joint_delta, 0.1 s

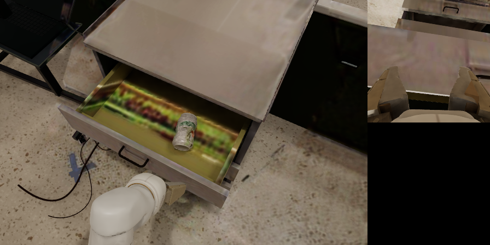R joints -3 -1 52 135 -68 34 -81, 460 -77 632, 64 -2 -77, -9 99 -9, 87. Camera 279 -222 1330, 45 23 -86, 45 -89 0

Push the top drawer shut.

R503515495499476503519501
